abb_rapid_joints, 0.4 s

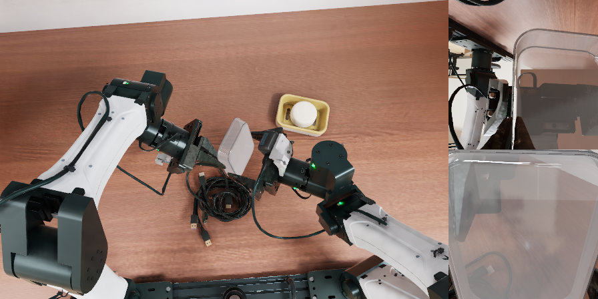R joints 22 76 19 39 -36 -10, 275 -24 150, 47 84 -26, 87 -49 -1, 96. L joints -16 105 78 -74 59 -79, 253 28 171, -34 -80 -50, 93 -36 -5, 1. Camera 72 30 786, 32 -2 -95, -7 -100 0
T_ROB_R: MoveAbsJ [22.3,75.6,19.2,38.7,-36.4,-10.3], vmax, fine, tool0;
T_ROB_R: g_MoveTo 95.5;
T_ROB_L: MoveAbsJ [-16.0,104.9,78.1,-74.4,59.0,-79.4], vmax, fine, tool0;
T_ROB_L: g_MoveTo 1.5;

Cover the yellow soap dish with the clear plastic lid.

T_ROB_R: MoveAbsJ [22.2,76.0,19.9,38.5,-36.7,-10.4], vmax, fine, tool0;
T_ROB_R: g_MoveTo 91.1;
T_ROB_L: MoveAbsJ [-16.0,104.9,78.1,-74.4,58.8,-79.4], vmax, fine, tool0;
T_ROB_L: g_MoveTo 0.0;
